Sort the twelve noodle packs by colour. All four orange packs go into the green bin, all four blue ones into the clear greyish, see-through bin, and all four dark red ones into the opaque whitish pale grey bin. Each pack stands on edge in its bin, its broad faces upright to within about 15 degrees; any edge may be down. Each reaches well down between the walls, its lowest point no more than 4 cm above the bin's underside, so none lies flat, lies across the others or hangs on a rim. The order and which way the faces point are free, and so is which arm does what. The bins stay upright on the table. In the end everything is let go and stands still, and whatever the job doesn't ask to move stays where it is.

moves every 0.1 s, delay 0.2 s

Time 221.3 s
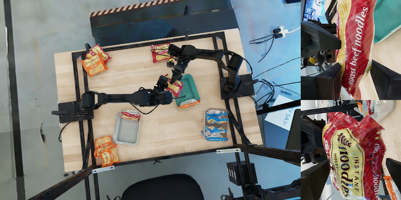C581 R529815318454507411513599501080 L520812321543569558473571435035

R502501504 L497495498
R502501504 L498495497
R501501504 L498496498
R502501503 L498496497
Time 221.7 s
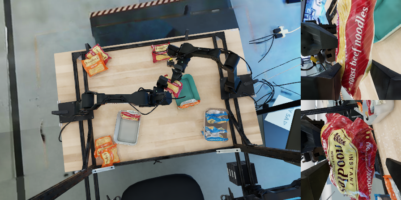C581 R529815319454507411513599501080 L520810320543569558473571435035

R502500503 L498495498
R502500503 L498495498
R502501503 L497495499
R502501503 L498497497
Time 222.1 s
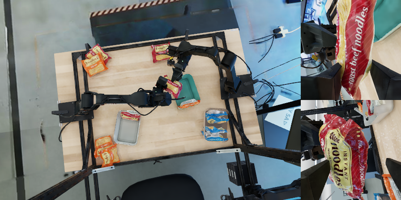C581 R529815320454507411513599501080 L519809319543569558473571435035

R502501503 L498496498
R502500504 L498495498
R501500503 L498497499
hold
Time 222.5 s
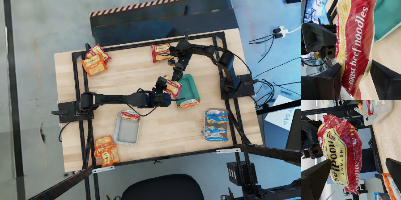C581 R530815321454507411513599501080 L518807318543569558473571435035

hold
hold
hold
hold
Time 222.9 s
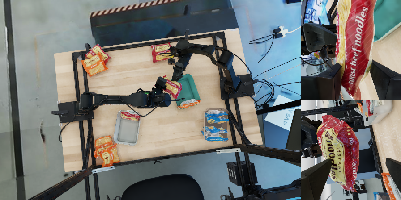C581 R530815322454507411513599501080 L518807318543569558473571435035

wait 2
L500501496499501500490
L498504485496501500490
L495509471492502501490
L491512458488502501490
L485516447484501502490
L479517439482500504490
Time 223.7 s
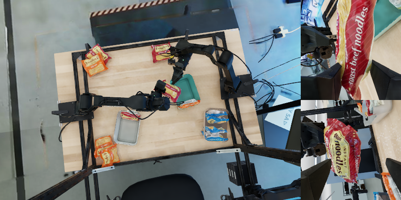C581 R530815322454507411513599501080 L517809310544573552472566430035

L471518434481499506490
L462518432480498508490
L455516433480496510490
L449514437482495513490
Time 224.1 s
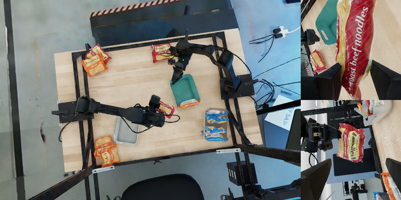C581 R530815322454507411513599501080 L507815286538586533470546416035

L443511442485493514490
L441509449487492515490
L441506457490491515490
L444504466493491515490
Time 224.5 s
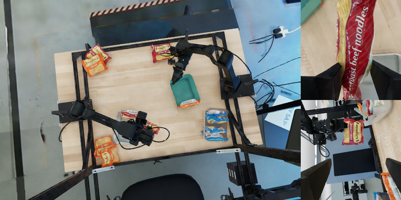C581 R530815322454507411513599501080 L486820261521597515472520406035

L450502474496492513490
L458500481497493511490
L468499487498494509490
L481499493499496505490
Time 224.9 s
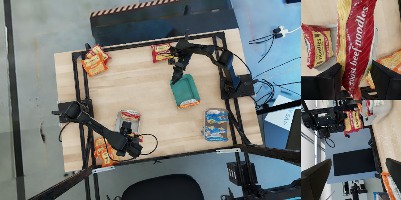C581 R530815322454507411513599501080 L465820248501600508482508402035

L493500497
L498501499
hold
hold
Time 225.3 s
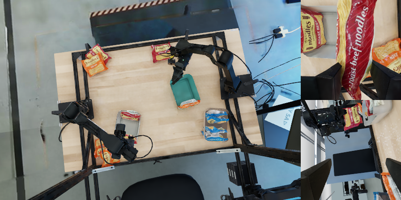C581 R530815322454507411513599501080 L458820246495600507486506401035

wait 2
L501505502499501500490
L501511505498502500490
L501514505
L501514503498501500490
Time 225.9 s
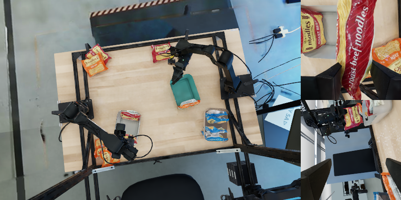C581 R530815322454507411513599501080 L458821246495600506485505401035

L501514501
L500515500
L500513500499501500490
L500513500
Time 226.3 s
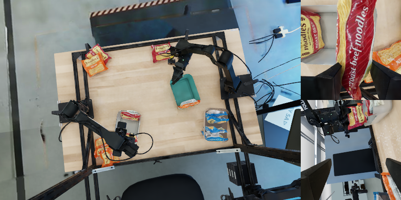C581 R530815322454507411513599501080 L459827248495600504484503401035

L500514500
L500515500499500500490
L500512500
L500512499
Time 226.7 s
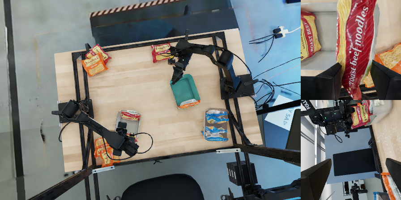C581 R530815322454507411513599501080 L459833248495600503483502401035

L500514499
L500516499
L500511499
L499510498
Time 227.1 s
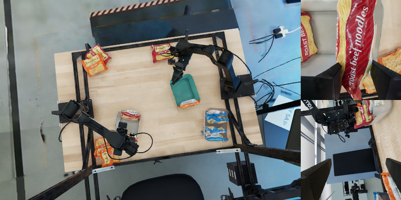C581 R530815322454507411513599501080 L459838248495600502483502401035

L499512497
L500511498
L499511497
L499513495
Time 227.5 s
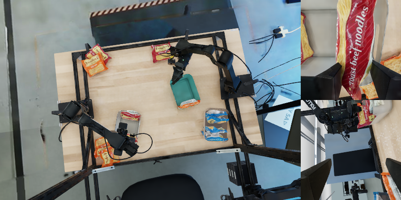C581 R530815322454507411513599501080 L458842247495600503483502401035

L499510497
L499508499
L500509499
L499508500
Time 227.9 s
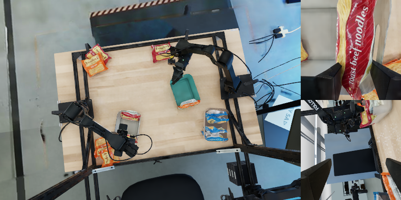C581 R530815322454507411513599501080 L458846246495600503483502401035

L500504500
L500502502500501501514
L500502503500501501514
L499502504500500501512
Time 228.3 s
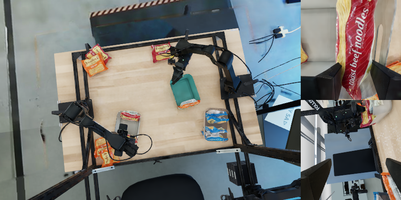C581 R530815322454507411513599501080 L458848246496600502483502401035

L499499502
L500493500
L500488500
L501485499500500500505
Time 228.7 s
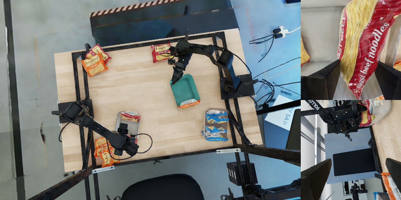C581 R530815322454507411513599501080 L458848247495600502483501402047

L500485500500500500505
L500485499500500500505
L500485500
L500490500
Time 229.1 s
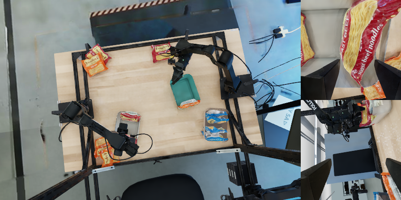C581 R530815322454507411513599501080 L458842246495600502483501402051

L500489500
L499488499
L500485500
L501485500
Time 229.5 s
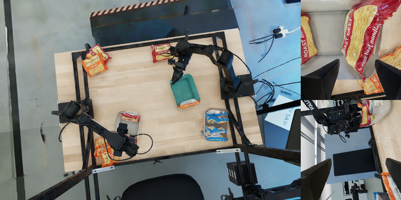C581 R530815322454507411513599501080 L459837246495600502483501402052

L500485499
L500487500
L500488500500500500527
L500486500500500500527
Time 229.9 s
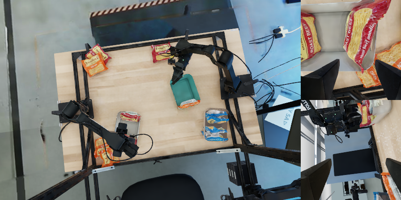C581 R530815322454507411513599501080 L459831246495600502483501402052

L500485500500500500517
L500485500
L499485500
L499488500
